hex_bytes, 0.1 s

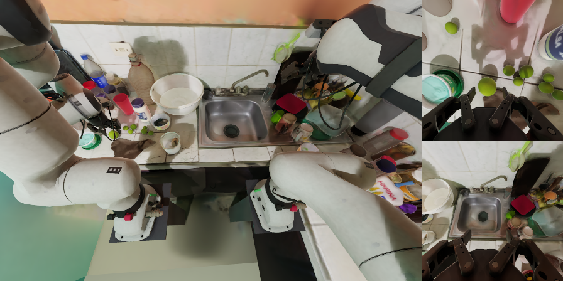R 332 316 476, -4 88 48, 100 1 7, 88. L -558 666 457, 0 100 0, 97 0 26, 72. Camera 882, 3 85 53, 100 -3 0

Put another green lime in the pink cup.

8008008008008008000008028007FC8008008002DB
